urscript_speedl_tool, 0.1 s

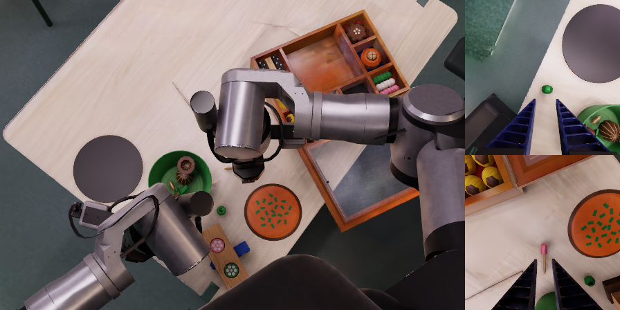R 28 1064 281, 12 99 2, 13 0 -99, 23. L -178 1062 160, -35 92 16, 22 -9 97, 31. Camera 1105, 0 96 27, 100 0 0

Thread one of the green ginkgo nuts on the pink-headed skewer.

speedl(in_tool([0.001, -0.002, 0.042, -0.02, 0.01, 0.07]), a=5) # right
rq_move(200) # right
speedl(in_tool([0.009, 0.011, 0.043, -0.06, -0.04, 0.16]), a=5) # left
rq_move(181) # left
